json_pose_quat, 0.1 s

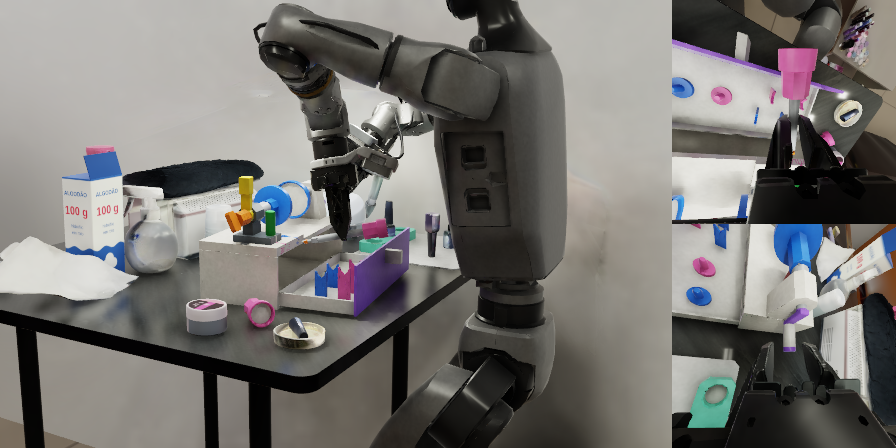R 332 -159 114, 31 66 -69, 86 13 50, 32. L 187 60 102, -22 9 -97, -39 90 18, 10. Camera -322 1008 340, 47 -86 -21, -88 -48 1
{"right": {"position": [0.332, -0.159, 0.114], "rotation": [0.072, -0.536, -0.747, -0.387], "gripper": 0.032}, "left": {"position": [0.187, 0.060, 0.102], "rotation": [0.100, 0.210, -0.970, -0.069], "gripper": 0.010}}

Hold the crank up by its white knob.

{"right": {"rotation": [0.072, -0.537, -0.747, -0.386], "gripper": 0.033}, "left": {"position": [0.183, 0.059, 0.103], "rotation": [0.104, 0.399, -0.908, -0.081], "gripper": 0.000}}
